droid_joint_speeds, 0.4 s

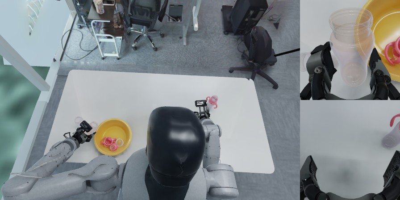R joints -90 -80 93 -126 -77 -4 63, 454 -246 170, 80 12 -59, 14 -99 -1, 121. L joints 27 23 17 -114 47 -7 21, 281 451 156, 72 -31 -62, -58 -76 -29, 60. Camera -40 56 1288, 44 2 -90, 5 -100 1

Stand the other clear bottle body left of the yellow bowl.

[0.00, 0.00, 0.00, 0.00, 0.00, 0.00, 0.00, 0.00, -0.14, -0.65, 1.11, 0.67, -1.04, 0.62, 1.60, 0.84]
